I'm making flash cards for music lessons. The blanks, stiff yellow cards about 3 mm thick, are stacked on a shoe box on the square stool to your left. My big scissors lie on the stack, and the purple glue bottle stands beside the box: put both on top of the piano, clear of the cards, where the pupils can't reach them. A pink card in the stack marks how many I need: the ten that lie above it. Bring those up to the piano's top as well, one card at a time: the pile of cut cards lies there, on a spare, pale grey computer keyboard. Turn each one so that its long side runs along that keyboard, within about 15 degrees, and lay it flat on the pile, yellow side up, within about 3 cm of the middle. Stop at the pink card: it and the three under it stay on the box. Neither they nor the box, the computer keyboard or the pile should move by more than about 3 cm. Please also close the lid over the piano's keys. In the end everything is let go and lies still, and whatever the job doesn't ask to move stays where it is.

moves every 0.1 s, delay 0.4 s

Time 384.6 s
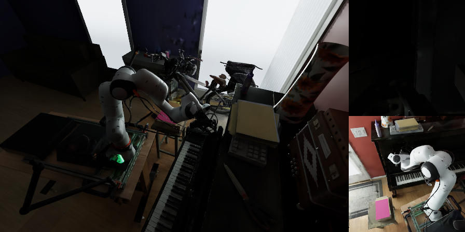C544 R569713423559576475429565528046e436605419

R504502498
R504502498
R504502498
R504501499
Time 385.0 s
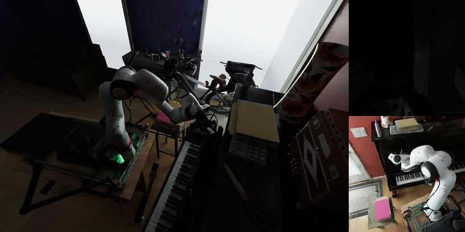C544 R569713423559577476429564529046e436605419

R504500500
R503499501
R502499501
hold
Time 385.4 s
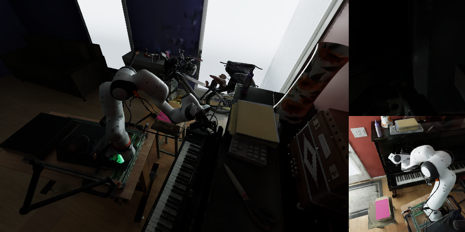C544 R569714422559577476429563529046e436605419

hold
hold
R503505498
R507510496
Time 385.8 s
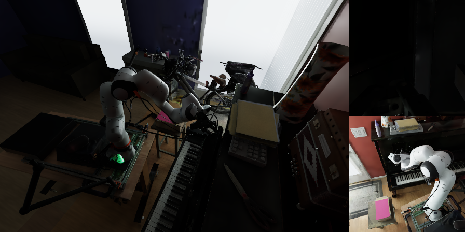C544 R570714422559577476428564529046e437606419

R512516495
R516520493
R514516494
R514515494
R513512495
R512510495
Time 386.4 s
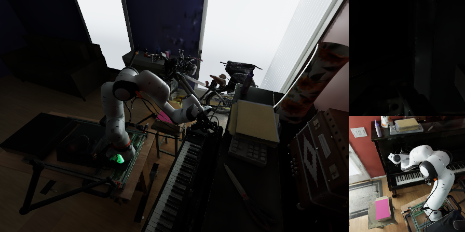C544 R571716422558578476428563529046e439607419

R509508496
R508507496
R508506496
R508506496
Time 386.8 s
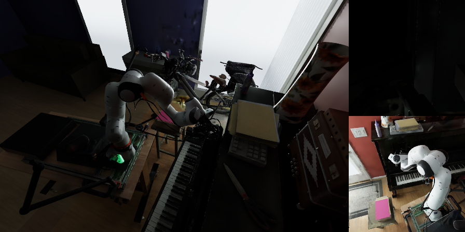C544 R574721420557578476427562529046e445609420

R507505496
R506504496
R506504496
R504502497
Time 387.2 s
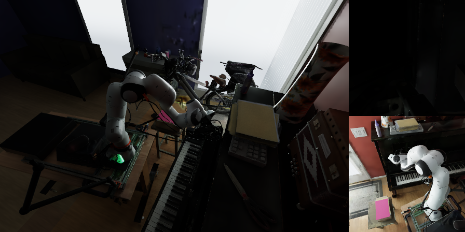C544 R576724420557578476427562529046e447611420

R503501497
R502499498
R502499498
R501498498
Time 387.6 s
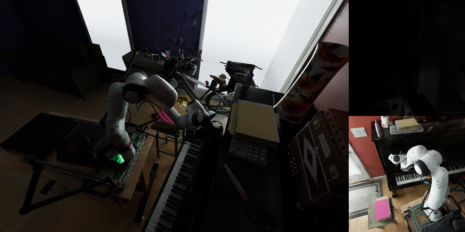C544 R578725419557578476427562529046e449612420

R501499498
hold
hold
hold
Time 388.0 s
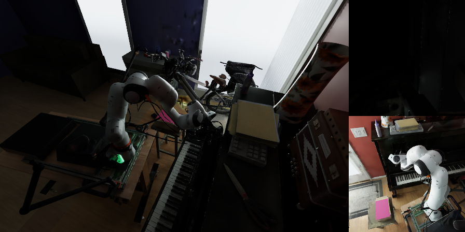C544 R578726419558578476428563529046e450613420

hold
hold
R500500501500500501467
R500500501500500501467
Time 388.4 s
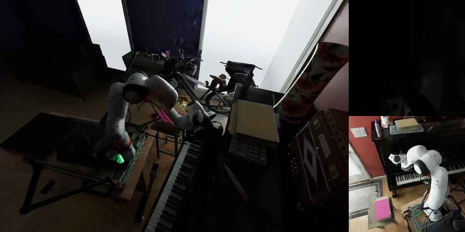C544 R578726418559577476428563529046e450613420

R499500500500500501469
R499500500500500501479
R497503501500500501488
R496504501500500501490
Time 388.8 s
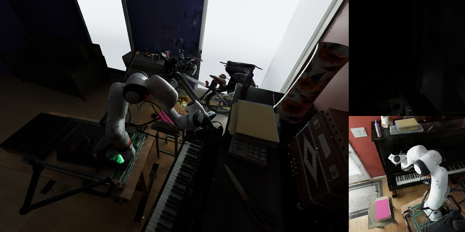C544 R579725418559577476429564529039e450613420

R496504501500500501490
R496504501500500501490
R496504501
R496504501
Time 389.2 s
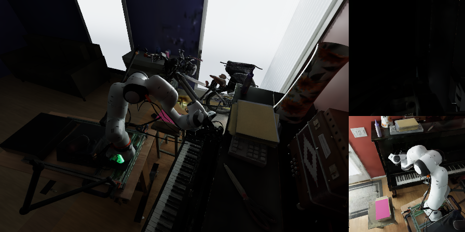C544 R579725418559577476429564529023e450613420

R496504501
R496504501
R495502502
R494499502500500500490
R491497503499500497490
R488495505498500495490
R482492507496500491490
R476489510496500489490
R469487513495500486490
R462485515494500484490
R455484518493500482490
R450485520493500480490
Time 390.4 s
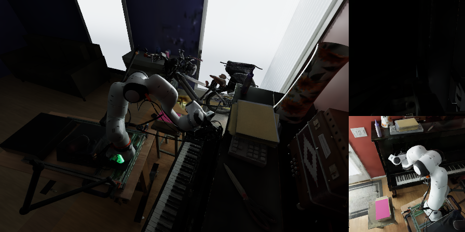C544 R579724418564572473433569527023e449612422

R446487522492499479490
R444490522492498479490
R444494522492498480490
R445498522493497480490
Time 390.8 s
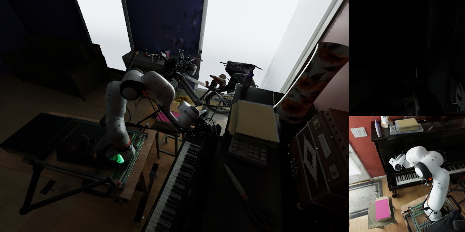C544 R574721420575558468446581522024e444610424

R447501521493497482490
R451504519494497484490
R462506515497497490490
R468508512498497491490
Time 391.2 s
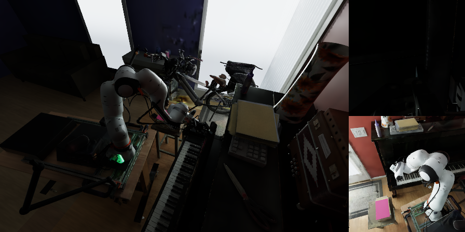C544 R564717425585536462466593514024e436606425

R473508510498497492490
R478508508498498493490
R481508506498498494490
R484507505499499494490
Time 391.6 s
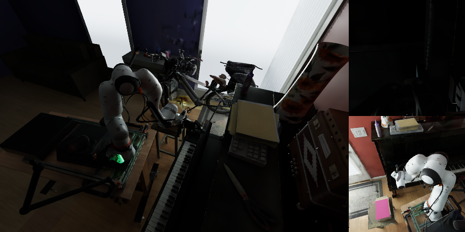C544 R554716429590519460482598507023e434605428

R485507505499499495490
R488507503500499496490
R488507503500499497490
R488507503500500496490
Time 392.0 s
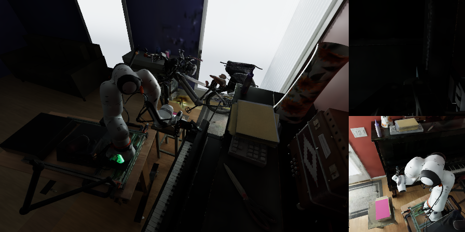C544 R549717431591510461490599503023e434606430

R488507503500500496490
R488507503500500497490
R491506502
R493506501
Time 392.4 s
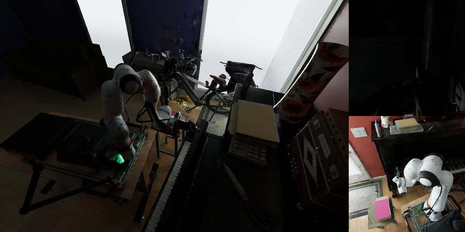C544 R546717432592505462495600501023e436607433

R494505500
R495505500
R495505500
R495505500
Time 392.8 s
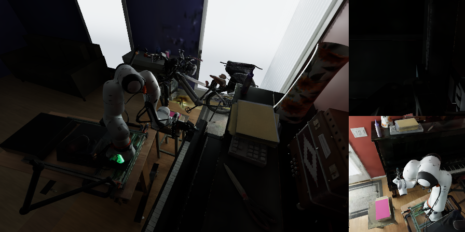C544 R545718433593501462498600500023e437608434

R495505500
R497504499
R498504498
R499503498
R500503498
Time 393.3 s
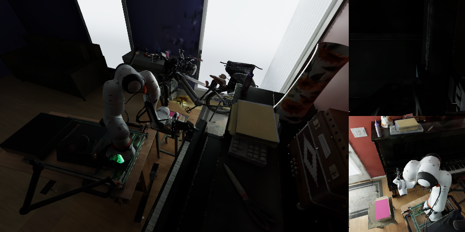C544 R544718433593501462498600500023e437608435

R501502497
R501502497
R501502497
R501502497
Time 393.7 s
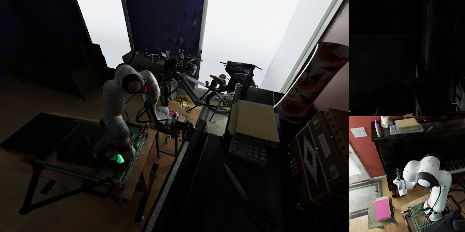C544 R543718434593502462498600500023e437608435

R501502497
R501502497
R501502497
R501501497502501504514
R501501497504501508505
R502501497505501512505
R503497496505500514500
R505498496506500516500
R505498495505500517500
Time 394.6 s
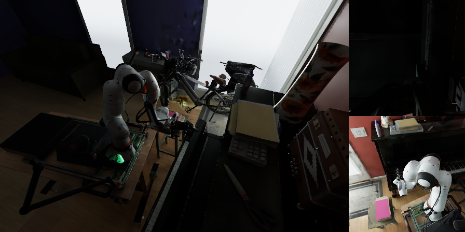C544 R543719434593503462498600501027e436608434

R506498495505500517506
R508498494505500517506
R510497493505500516510
R512493492504500515505
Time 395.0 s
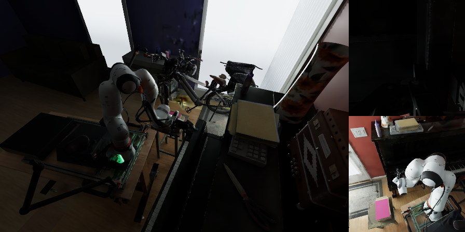C544 R542719434591515462487599507028e432605430

R513492491503499513512
R515489491502499510508
R515488491500499506515
R516482493498499503508
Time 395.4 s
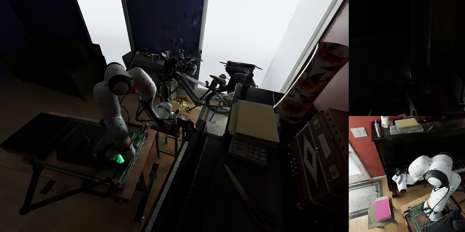C544 R542720434588532464472595514038e426603424

R516479495498499500515
R521474493497499498508
R524470491497499497515
R526468491496499496507
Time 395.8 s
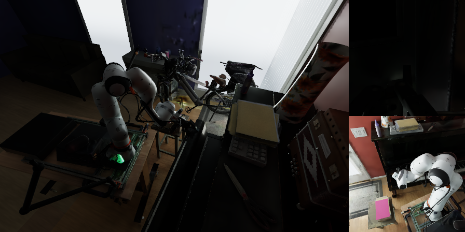C544 R542723433583543466461590518053e425602422

R529466489496500496514
R529466489496500495508
R527467490496500495515
R522470492496499495508
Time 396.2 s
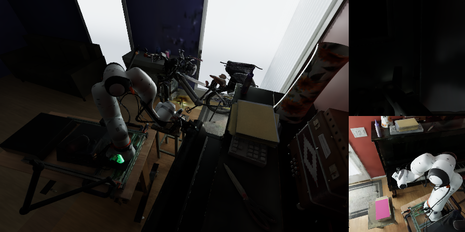C544 R541724433582546466458589519069e425602422

R519472494496499495506
R516473495496499495500
R514475496496499494500
R512477497496499494500
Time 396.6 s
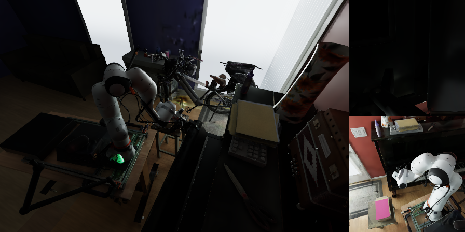C544 R542724433582547466457588519085e425602422

R510478498496500494500
R509479498496500493500
R508478498496500493500
R508476498496500492500
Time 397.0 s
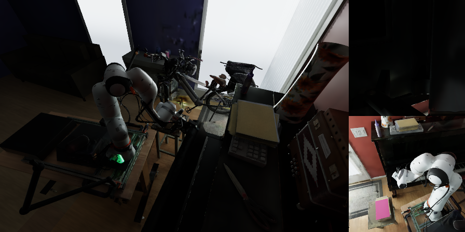C544 R541725433581548466456588519088e426602422

R508474498496500491500
R509472498496500490500
R509470498496500490500
R510469498496500490500
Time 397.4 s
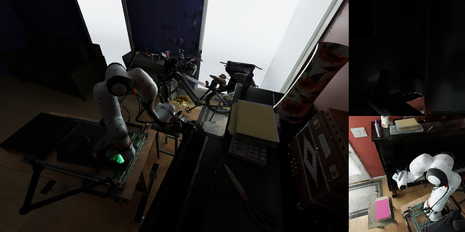C544 R538730435580550467454587519088e427603423

R511467498496500490500
R512466498496500489500
R514464498496500489500
R515464499496500489500
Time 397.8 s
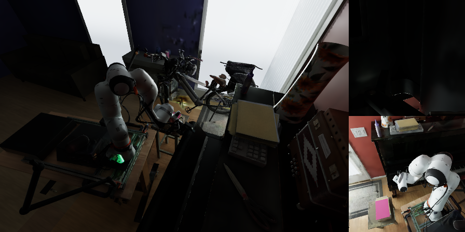C544 R534734436580551467453586519088e429603425

R516463499496500489500
R517462499496500489500
R518460499496500489500
R518459499496499489500
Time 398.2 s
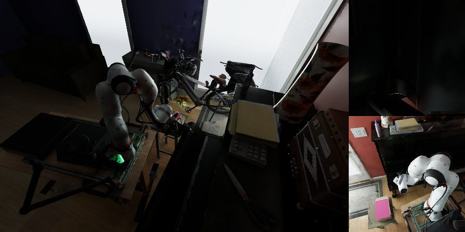C544 R532737436579551467453586519088e430604426

R519458498496499489500
R520457498496499489500
R521456498496499488500
R522456498497500488500
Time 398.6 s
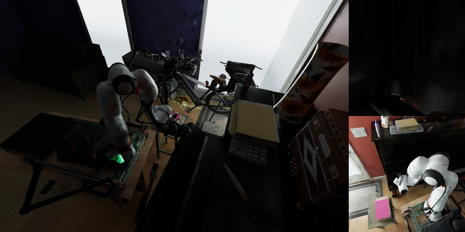C544 R530739437579551466453586519088e430604427

R522456498497500488500
R522455498496499488500
R523454498496499488500
R523455498496499489500
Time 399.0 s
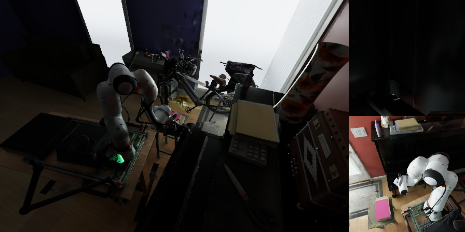C544 R529740437579551466452586519088e431604427

R523456498497499490500
R522459498498500491500
R521461498498500491500
R520466499499500492500
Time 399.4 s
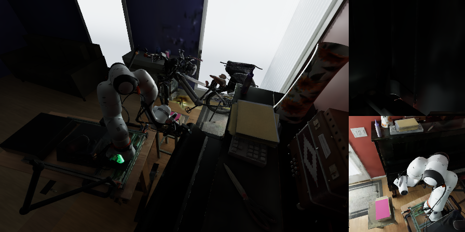C544 R529740437580550466454587518088e431604427

R518472500499499494500
R516476501499499495500
R515479501499499496500
R515480501499499496500
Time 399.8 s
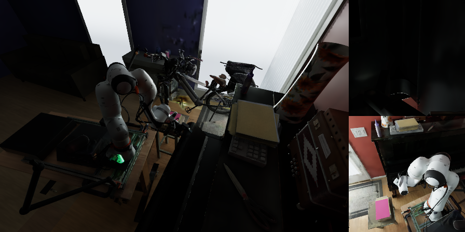C544 R531735436582546465457589517088e429604427

R514480501499499496500
R514480501499499496500
R514480501499499496500
R514481501499499496500
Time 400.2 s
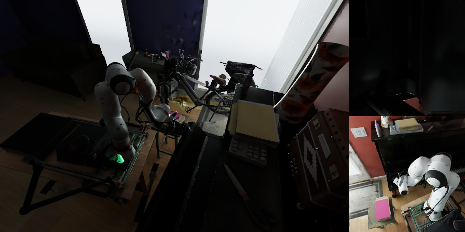C544 R531734436582545465458589517088e428603426

R514481501499499496500
R514481501499499496500
R514481501499499496500
R514481501499499496500
R514481501499499496500
R500500500500500500500
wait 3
R504494502500500498500
R508489504499499496500
R506492505499499496500
R504495505500499496500
R502499506500499497500
R501502507
R499505507
R498509508
R496512508
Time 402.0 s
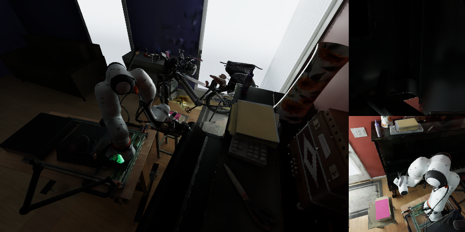C544 R531734436583543464459590515088e428603426

R495516509
R493519510
R493520510
R492521510
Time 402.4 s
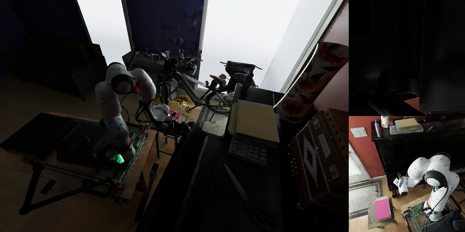C544 R531733436583542464461591515088e428603427

R492521510
R492521510
R492521510
R492522510
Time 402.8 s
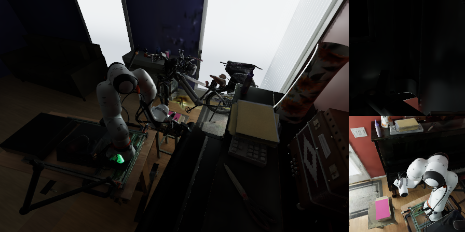C544 R530736437584541464462591515088e430604429

R492522510
R492523510
R492523510
R492523510
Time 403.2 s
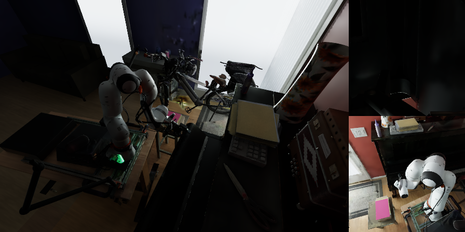C544 R528739438584541464462591515088e433606431

R492523510
R492523510
R493523510
R494522509
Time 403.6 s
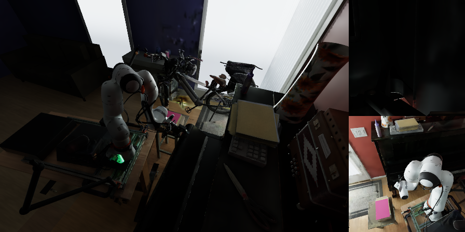C544 R526744438584541464462591515088e435607434

R495522509
R495522509
R495522509
R495522509
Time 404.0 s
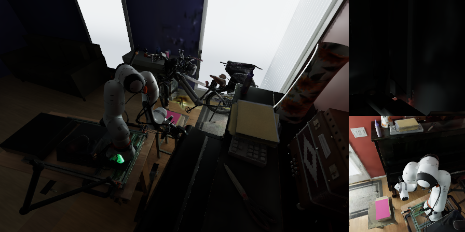C544 R524748439584541464461591515088e438609437

R495522509
R495523508
R494524509
R494524509
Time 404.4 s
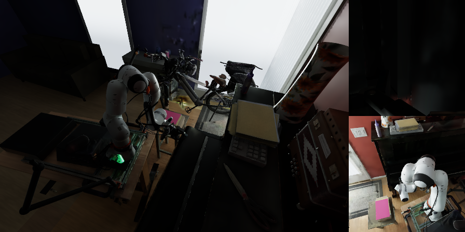C544 R523752440583542464461591515088e441612440

R494524509
R494523509503499501500
R493522509503498501500
R493521509502498501500
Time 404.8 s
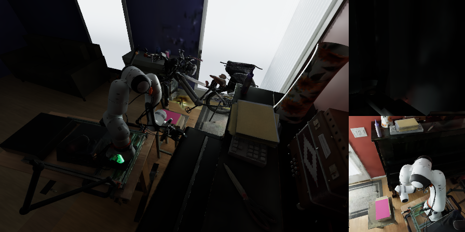C544 R523756440584541463462591514088e444614443

R493520509502498501500
R491518510502498501500
R489516510503498501500
R485514512503498501500
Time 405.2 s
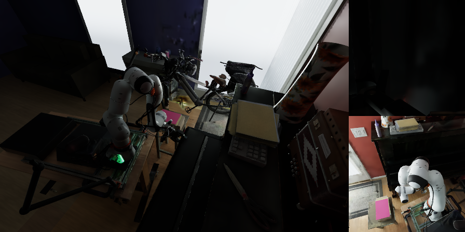C544 R523760440584540463462591515088e447617445

R481512513503498501500
R477510514502499502500
R473509514
R500500500500500500500
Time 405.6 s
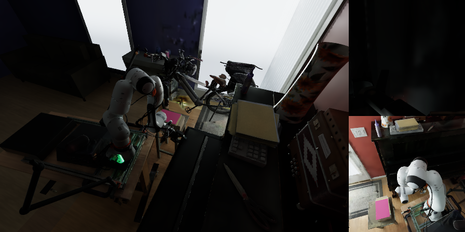C544 R522762440584540463463592514088e449619447

R500500500
R506500496
R506500496
R494493501
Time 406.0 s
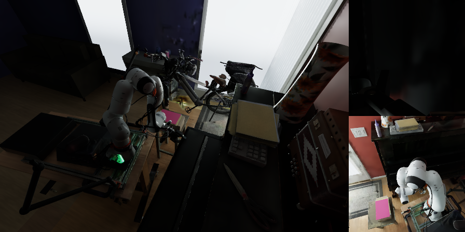C544 R521763442584540464463592514088e449620448

R482486506
R475482509
R467479512
R463479513
R465476511
R462484506500500504500
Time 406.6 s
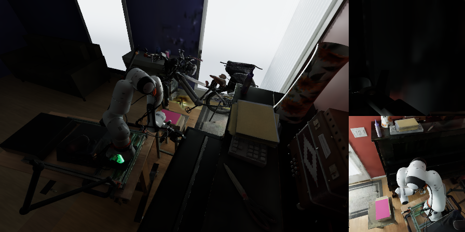C544 R520763442584540464463592514088e448619448

R463487498500501507500
R466487495500501508500
R471484493500501508500
R474482494501500509500
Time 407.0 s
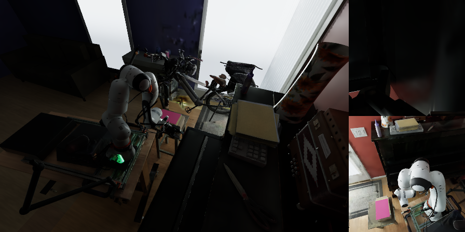C544 R516752448587535464468594514088e441614446

R475495495501500510500
R476509496502500510500
R477521497502500511500
R478529498502500511500
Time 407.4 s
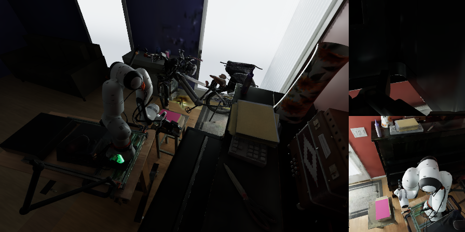C544 R514740448587532463471595513088e431607439

R479532498501500511500
R480533499501500511500
R483529500501500509500
R489522501501500507500
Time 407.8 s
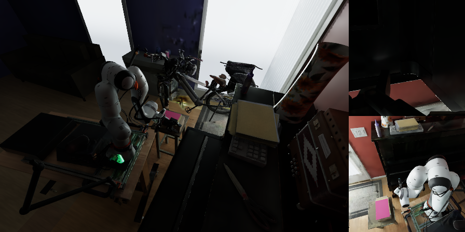C544 R513733448588531464472595513088e424603432

R495514501501500504500
R499508500
R502503500
R503501501
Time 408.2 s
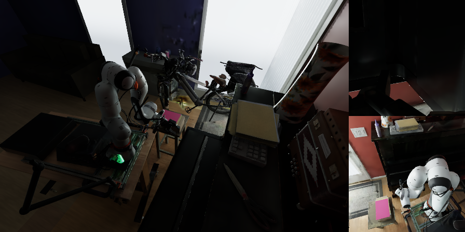C544 R508738447585538464465593514088e424603433

R503499502
R503499503
R502499502
hold
